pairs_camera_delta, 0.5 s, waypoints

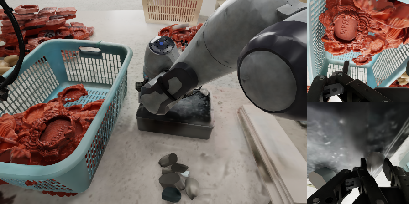R -9 -33 889, -8 36 93, -100 0 -9, 31. L -348 -8 434, -3 35 94, -100 5 -5, 88. Camera 672, 0 -75 -66

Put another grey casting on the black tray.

R: position x=-1 y=-2 z=-2 rotation rx=+0.0 ry=-0.1 rz=+0.1 grip=-31
